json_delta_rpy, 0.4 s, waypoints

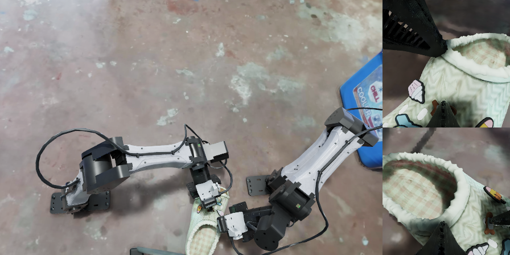R -118 -119 105, -9 74 -67, 99 15 3, 0. L -62 -92 89, -85 -22 -48, -25 97 0, 0. Camera -81 5 883, 35 -7 -93, -9 -100 4

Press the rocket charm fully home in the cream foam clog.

{"right": {"position": {"x": -0.8, "y": 0.9, "z": 1.7}, "rotation": {"roll": 0.5, "pitch": 0.4, "yaw": 0.0}}, "left": {"position": {"x": -2.6, "y": -1.0, "z": 0.5}, "rotation": {"roll": -0.6, "pitch": 0.0, "yaw": -0.2}}}
